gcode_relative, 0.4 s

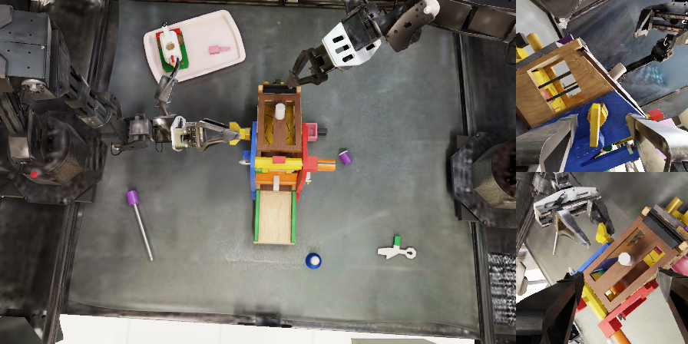R 100 -30 257, -8 64 -76, 60 -59 -55, 62. L 40 88 119, 9 -100 3, -44 -2 90, 55. Camera -225 26 863, 25 2 -97, 5 -100 0

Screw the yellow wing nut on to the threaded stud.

T1 G91 G1 X0.0 Y0.0 Z0.0 A0.0 B0.0 C0.0 S62.8
T2 G91 G1 X-0.2 Y-0.2 Z-1.3 A0.6 B-1.0 C-0.4 S55.5
